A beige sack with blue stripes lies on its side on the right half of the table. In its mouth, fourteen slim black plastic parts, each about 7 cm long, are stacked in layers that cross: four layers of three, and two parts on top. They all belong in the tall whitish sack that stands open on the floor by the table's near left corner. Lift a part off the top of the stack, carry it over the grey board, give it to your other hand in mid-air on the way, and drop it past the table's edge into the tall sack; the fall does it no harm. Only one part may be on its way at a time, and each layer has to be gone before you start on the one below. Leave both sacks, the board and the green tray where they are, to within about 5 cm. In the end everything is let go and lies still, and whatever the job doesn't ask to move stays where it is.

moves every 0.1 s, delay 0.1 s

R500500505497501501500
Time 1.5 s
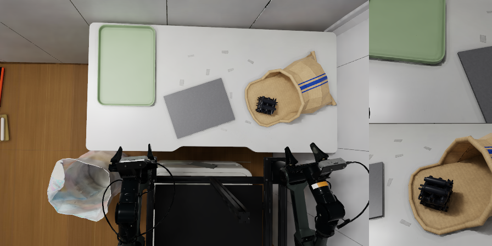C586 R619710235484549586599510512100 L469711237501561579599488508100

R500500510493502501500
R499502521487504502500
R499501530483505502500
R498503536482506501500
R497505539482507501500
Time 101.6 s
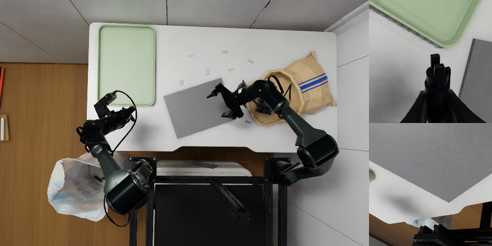C586 R549740275446583486565530431099 L455742266534590529574456551014

R534511501506493490500 L460506481493491504490
R534511502507493489500 L461506479493491504490
R534511502507492489500 L462506478493491505490
R534511502507492489500 L462505477493491505490
R534511503507493490500 L461505476493491505490
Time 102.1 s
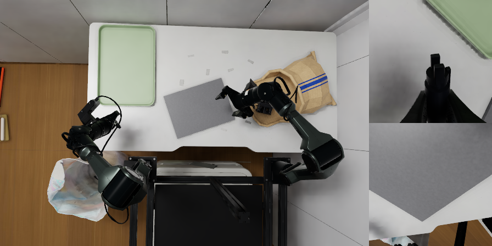C586 R559742275456589489574528439099 L441744259526594525570465562014

R535511503507493490500 L462506475493491506490
R534511504507493489500 L462506473493490506490
R534511505507493489500 L463506472493490506490
R534510505508493489500 L463506471493490506490
R534510506508493490500 L464505469493490507490
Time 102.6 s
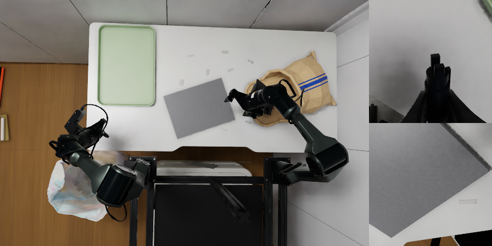C586 R570745274468594491582523448099 L428747249518597518563475573014

R534510506508493490500 L465505468493490507490
R533510506508493490500 L466505466493490507490
R533510506508493490500 L467506465493490507490
R533510506509493490500 L469505464493490507490
R534509506509493490500 L470505463493490507490
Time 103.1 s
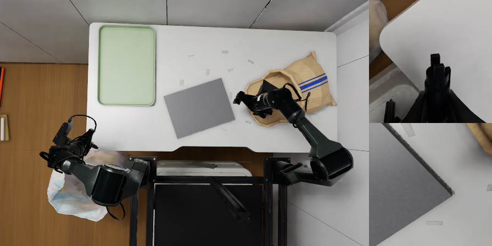C586 R581748275480598498588517457099 L415750236509599511555486583014

R534510506508493489500 L471505462493491507490
R533510506508493489500 L472505461493491507490
R532511506508493489500 L474504460493490507490
R532511507508493490500 L475504460493490507490
R532511507508493490500 L476504459493490507490
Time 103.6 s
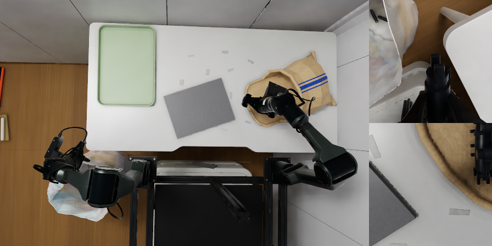C586 R592751275492599506593510465099 L406753221501600503544497590014

R532512507508492490500 L476504458493490507490
R531512506508493491500 L478503457493491506490
R530513506507493491500 L479503457494491506490
R528513506506494493500 L480503457494493506490
R525512506504495494500 L482502461495494505490
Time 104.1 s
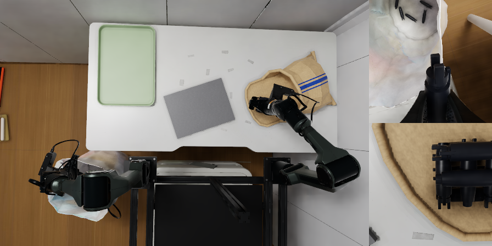C586 R603755276501599514596502473099 L399755205495600494533507594014

R520509505503496496500 L485501469496496504490
R516507504502497497500 L488500474498498503490
R514507503502497497500 L489500477498499503490
R512506503501497498500 L490500479498499503490
R511506503501497498500 L490499482498499503490
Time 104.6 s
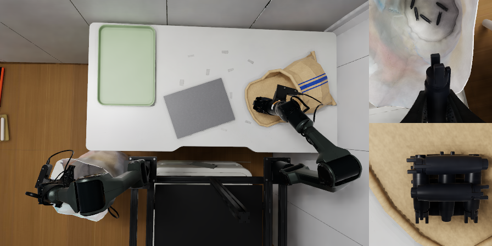C586 R609758277504598517597500475099 L395757194492599491528511595014

R510505502501498498500 L491499484
R508505501 L492499488
R508505501 L493499489
R508505502 L493498489
R508505502500498498500 L493498487
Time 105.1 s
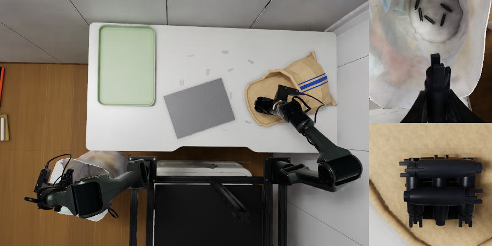C586 R610758277504598518597501475099 L394758191492599490527512596014

R508506501500497498500 L492498487
R508505501500497498500 L493498490
R507505501500498498500 L494498493
R506505501 L495498495
R505505500 L496498495
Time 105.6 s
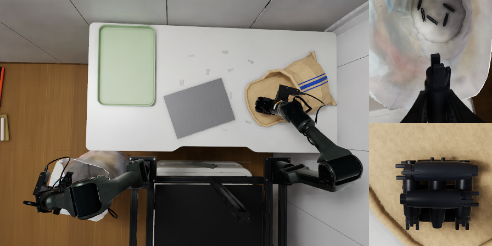C586 R611759278504598518597501476099 L393758188492599490527512595014

R505505500 L496498496
R505505500 L498499498
R505504500 L499499499
R503503500
R502502500
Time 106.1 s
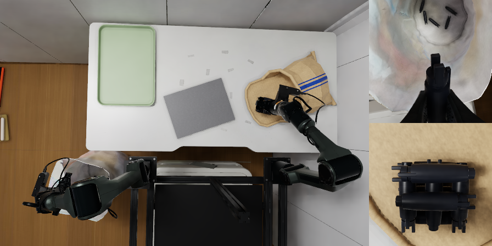C586 R612759278505598519597500477099 L392757187490599489527513596014

hold
hold
hold
hold
R500504501 L500500500500500500532
R500507502 L500500500500500500532
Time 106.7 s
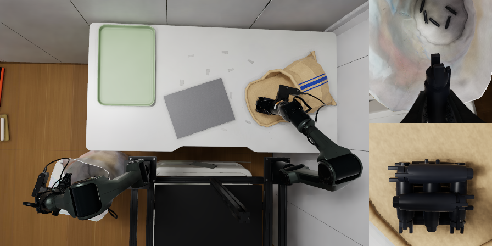C586 R612760278505598518597499477099 L392757187490599489527513595021

R500511502 L500500500500500500523
R501512502 L500500500500500500505
R501511502
R501510502
R500509502
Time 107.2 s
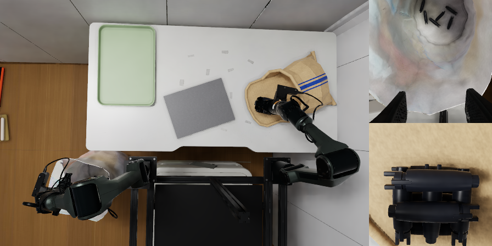C586 R612764279505598518598499479099 L392757187490599489527513595044

R500508502
R501508501
R501507501
R500504500
hold
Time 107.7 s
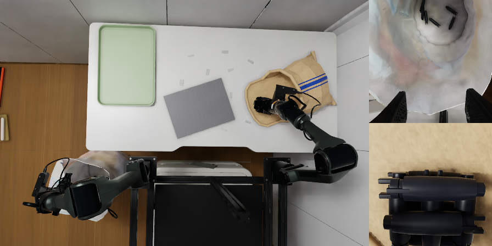C586 R613767279505598518598499479099 L392757187490599489527513595044

hold
hold
R500500499500501500460 L502499508
R500500499500501500460 L504497515
R500500500500500500460 L507495527501501499500
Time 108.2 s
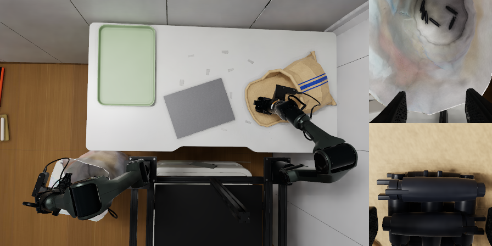C586 R613768279505598518598499478078 L391757187490599489527513595044

R500500500500500500460 L512494537502502498500
R500500500500500500460 L516494542503503497500
R500500500500500500460 L519494544504503496500
R500496500 L521494544505505494500
R500492500 L521494545507505493500
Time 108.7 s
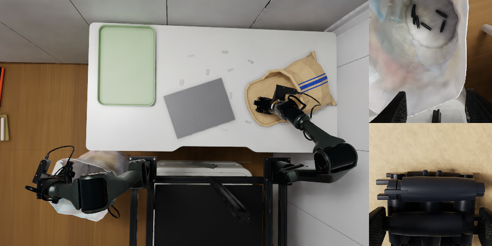C586 R613768279505598518597499478071 L394754201489599491533512594044

R499483500 L523493545507506493500
R498474500 L524493544507507493500
R492468501 L526493543507508493500
R486467502500501502490 L527494543508509492500
R478471501498502504490 L529493542508509492500
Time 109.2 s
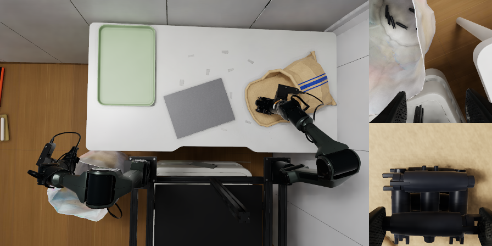C586 R612762279506598518597498478071 L400751218495600500542502591044

R474474500497504506490 L530493542508509492500
R470479499496505508490 L531492541507509492500
R468482498495506509490 L532492540507509492500
R466484498494507510490 L534492538507509492500
R465486497493507510490 L535492537507509492500
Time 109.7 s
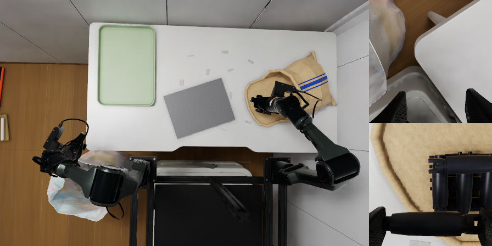C586 R602754279499599513596504473071 L409747234503600509554491584044

R465489496492508510490 L537492535507509492500
R465490496491508510490 L538492534507509492500
R465490496491508511490 L539491533507509492500
R465490496491507511490 L540491532507509492500
R465490495491507511490 L542491530507509492500
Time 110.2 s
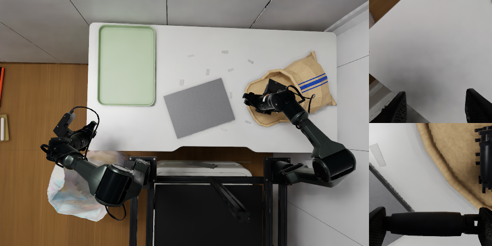C586 R589751278487599504592513462071 L421744247512598517563480575044

R464490495491507511490 L543491528507509492500
R464489495492508511490 L544491526507509491500
R464488496492508511490 L545491525507509491500
R464488496492507511490 L547491523507510491500
R464488496491507511490 L547490521507510492500
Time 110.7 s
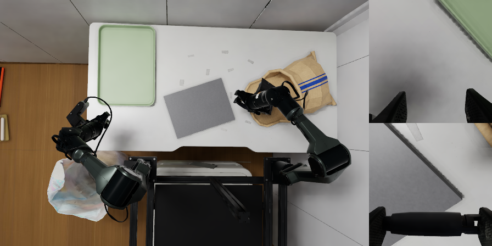C586 R576748277474597496585521452071 L435740258522595524569468565044

R464488495491507511490 L548490519506510492500
R463488495491507511490 L548490517506509492500
R463488495491507511490 L549490515506509492500
R463487496491507512490 L550491513506509491500
R463487496491507512490 L551491511506509491500
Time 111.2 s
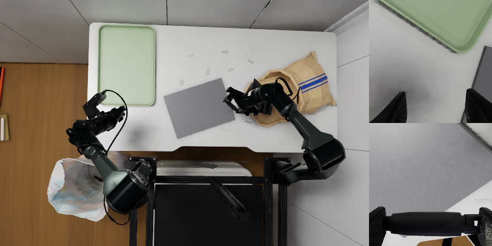C586 R563746276461592490576526441071 L451736266531591528575458551044

R463486496492506512490 L551490510506509491500
R463486495492506511490 L551490508506509492500
R463486495492506511490 L550490507506509492500
R463486495491507512490 L549491506506509492500
R464486496491507512490 L548491505506508492500
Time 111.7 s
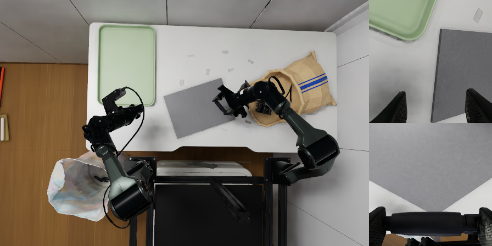C586 R550744275448584485567529431071 L470732270543585530577448537044

R463485497492507512490 L548491504506508493500
R463485498492507512490 L548491503506508493500
R462485499493507512490 L547492501506506493500
R463485499493507512490 L547492500505505494500
R463484499494507511490 L547492499504504495500
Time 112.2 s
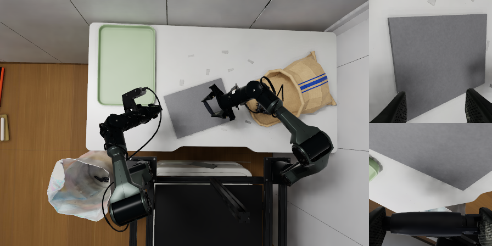C586 R537741273436575482556528422071 L488729271553579531577440521044

R463484500495506510490 L547492498502503495500
R463484500496505508490 L546495498501501496500
R465485500497503506490 L543498498500500497500
R474486500498502505490 L530500499
R478487500499502504490 L524505501499498498500
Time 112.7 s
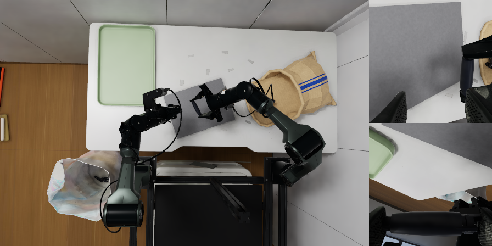C586 R524738272429568482548528417071 L507727271557576531576437515044

R480488500500501503490 L520509502
R481489501 L519512502
R483489501 L516512501498499498500
R487491500 L513510500498499498500
R490491501 L511510499
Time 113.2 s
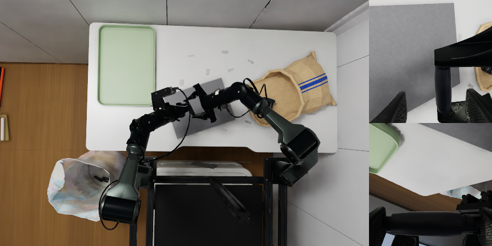C586 R518737272428567482547528416071 L512729273557575533575436515044

R491492501 L509510499
R491492501 L508511499
R491492500 L508510499
R492492500 L508510499
R493493501 L506508497
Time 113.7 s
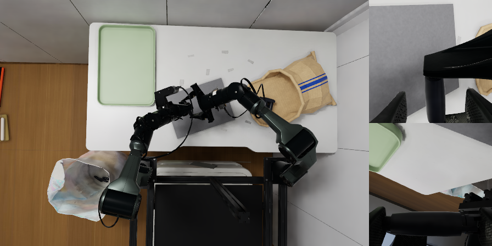C586 R516736272428567482547528416071 L515732275557575533575436516044

R495493501 L504506496
R495493501 L503505495
R496493501 L503505495
R496493501 L503505495
R497494501 L502504496
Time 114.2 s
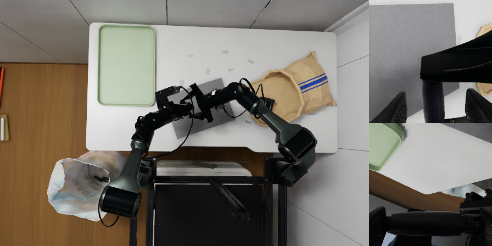C586 R515736272428567483547528416071 L516733275557575533575436516044

R498496500 L501502498
R499498500
hold
hold
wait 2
L500500500500500500460
